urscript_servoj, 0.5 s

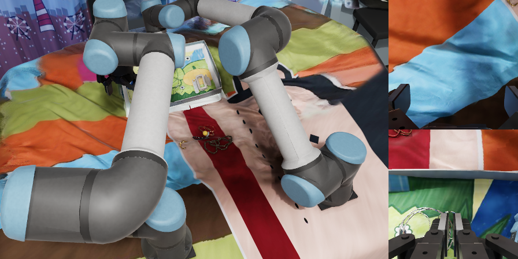R joints -162 -44 59 -81 -84 203, 593 83 107, -43 -3 -90, 9 99 -7, 5. L joints -203 -117 115 -89 -89 17, 334 284 325, 1 1 -100, -64 -77 -2, 85. Camera -489 377 1104, 61 -23 -76, -35 -94 0
servoj([-2.8256, -0.7601, 1.0245, -1.4090, -1.4624, 3.5349]) # right
rq_move(241) # right
servoj([-3.5504, -2.0333, 2.0135, -1.5579, -1.5555, 0.2890]) # left
rq_move(0) # left

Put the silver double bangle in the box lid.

servoj([-2.8328, -0.7178, 1.0285, -1.4477, -1.4662, 3.5292]) # right
rq_move(248) # right
